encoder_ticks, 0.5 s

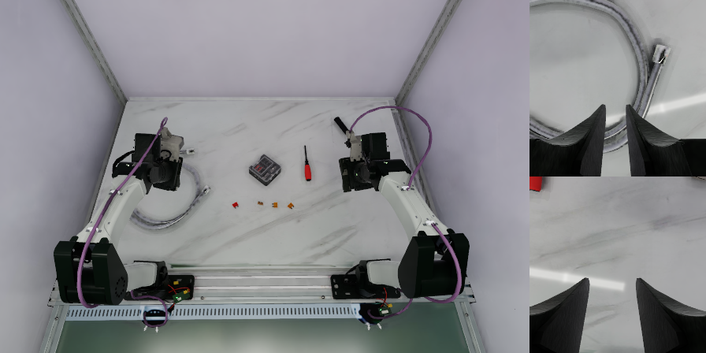R joints 3 74 54 -40 -2 -6, 291 -283 110, 50 8 -86, 17 -98 1, 49. L joints -3 72 53 -38 7 10, 294 276 118, 54 -14 -83, -25 -97 0, 22. Camera -169 5 945, 50 -1 -86, -1 -100 1
2086,2889,2666,1597,2021,1984,49,2012,2869,2655,1620,2124,2158,22

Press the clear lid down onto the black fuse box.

2080,2872,2663,1620,2004,1979,50,2012,2869,2655,1620,2124,2158,22
